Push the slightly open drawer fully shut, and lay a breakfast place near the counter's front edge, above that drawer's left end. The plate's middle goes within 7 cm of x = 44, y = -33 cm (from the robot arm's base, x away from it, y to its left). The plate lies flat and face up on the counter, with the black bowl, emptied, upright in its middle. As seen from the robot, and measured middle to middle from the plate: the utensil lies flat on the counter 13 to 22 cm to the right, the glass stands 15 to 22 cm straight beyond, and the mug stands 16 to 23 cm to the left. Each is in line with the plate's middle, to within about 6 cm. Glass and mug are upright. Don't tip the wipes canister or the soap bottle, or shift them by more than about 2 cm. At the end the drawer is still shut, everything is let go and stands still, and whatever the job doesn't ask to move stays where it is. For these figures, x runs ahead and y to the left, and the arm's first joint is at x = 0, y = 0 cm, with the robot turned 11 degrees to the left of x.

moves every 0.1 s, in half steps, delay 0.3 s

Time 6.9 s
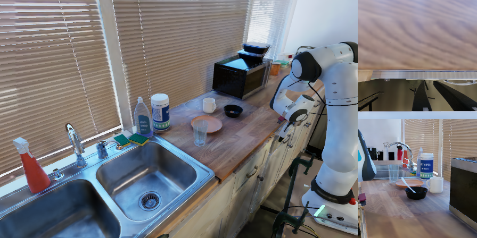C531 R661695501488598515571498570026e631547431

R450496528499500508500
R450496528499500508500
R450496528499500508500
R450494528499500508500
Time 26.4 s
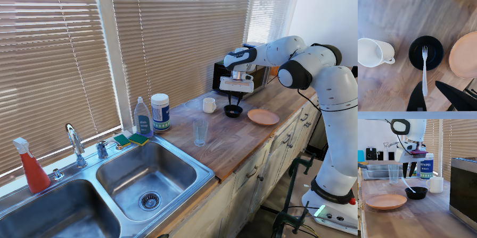C531 R581640522493597475596500470036e615550426

R498498495
R498498495
R498498495
R498498495
R498498495
R498498495
R498498495
R498500495
R500500496
R500502496
R500502496
R499502497
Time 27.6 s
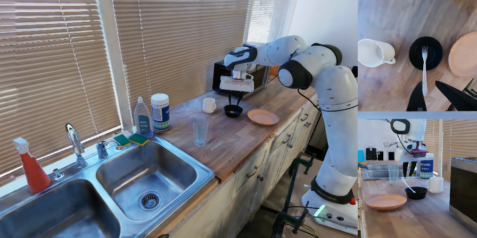C531 R581639522492597475595500470036e615550426

hold
hold
hold
hold
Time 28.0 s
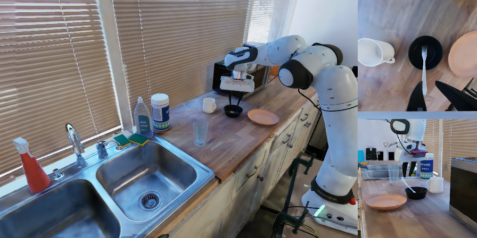C531 R581640521492596475595500470036e615550425

hold
R495520502502506501500
R488538503502512501500
R487550501502512501500
R485558500503510499500
R487560499501508498500
R489560500501506498500
